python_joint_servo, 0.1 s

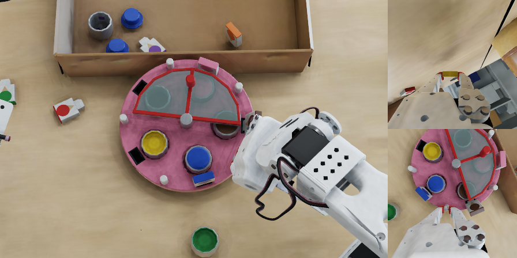R joints -46 -36 41 57 -66, 151 -71 46, 34 24 -91, 86 -47 20, 8. L joints -11 -85 89 34 61, 178 230 32, 78 13 -61, 20 87 44, 21. Camera -120 -2 700, 42 -3 -91, -4 -100 1
right.servo_j([-0.796, -0.637, 0.719, 0.992, -1.148])
right.gripper.move(0.008)
left.servo_j([-0.199, -1.479, 1.547, 0.585, 1.056])
left.gripper.move(0.021)

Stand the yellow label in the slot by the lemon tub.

right.gripper.move(0.000)
left.servo_j([-0.068, -1.709, 1.497, 0.903, 0.683])
left.gripper.move(0.010)
